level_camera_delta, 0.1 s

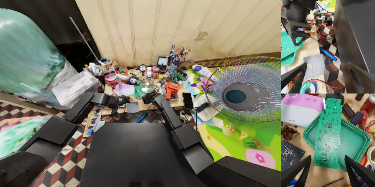R 48 580 308, -34 77 54, 84 -1 54, 74. L -89 509 173, 74 67 -7, -10 1 -100, 92. Base. Camera 646, 0 87 50, 100 0 0

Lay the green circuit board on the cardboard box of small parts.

R487501513508506505521 L489497504500498495499 B500500500
